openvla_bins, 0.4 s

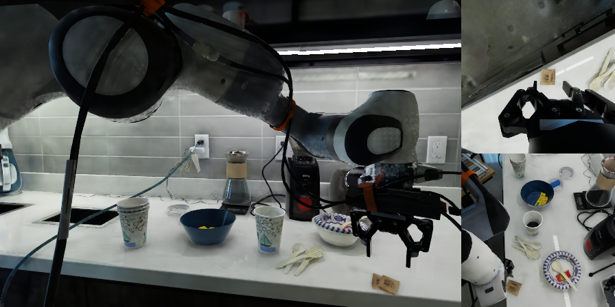R 337 223 504, 11 98 18, -78 -3 63, 66. Camera 347, 0 -99 -10

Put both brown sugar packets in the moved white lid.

127 129 128 128 127 129 190
